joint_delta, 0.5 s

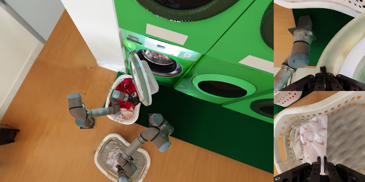R joints 223 -67 90 -114 -105 -2, -480 -4 343, 18 19 -97, -67 -70 -26, 9. L joints 12 -76 112 -182 -111 14, 175 -242 494, -20 -83 -52, 97 -22 -1, 0. Camera -100 -190 2087, 24 -1 -97, -3 -100 0

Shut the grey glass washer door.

R601596557383429609491 L482746220456685329501
